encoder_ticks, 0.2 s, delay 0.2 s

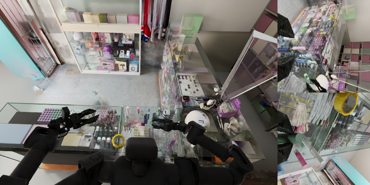R joints -7 -84 14 -140 -28 10 29, 383 -98 143, 36 77 -53, 82 1 57, 20. L joints -53 144 -56 -135 102 -5 -49, 337 302 346, 61 -71 -34, -76 -65 0, 39. Camera -108 -3 1114, 64 3 -77, 4 -100 0
1970,1097,2211,454,1727,2167,2380,20,1443,3684,1416,512,3208,1988,1495,39

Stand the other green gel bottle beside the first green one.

2095,1324,2171,494,1619,2225,2125,0,1443,3684,1416,512,3208,1988,1495,40
